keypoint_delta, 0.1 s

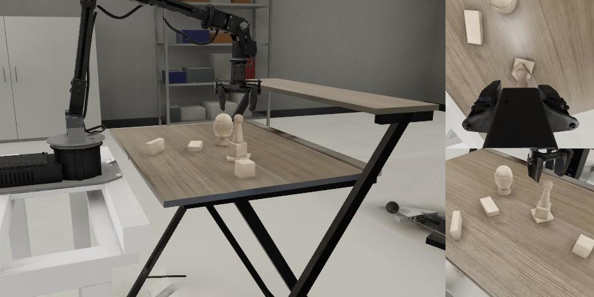R 30 132 927, -2 100 0, 100 2 0, 52. Camera 252, 0 24 97, 100 0 0

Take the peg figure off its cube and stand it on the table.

R500513497503500500503499499
